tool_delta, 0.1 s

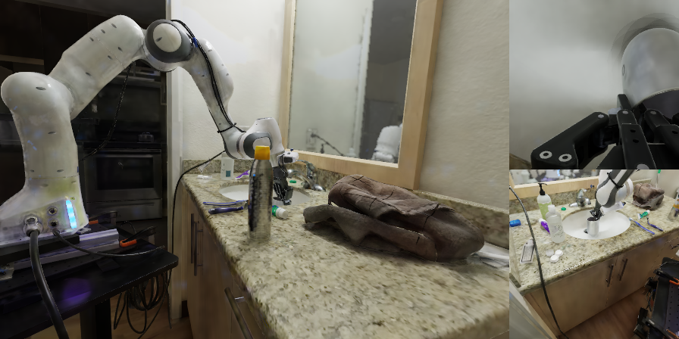R 134 269 954, 29 95 9, -38 3 92, 8. Camera 219, 1 14 99, 100 -4 0

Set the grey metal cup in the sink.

R499502501499500500492
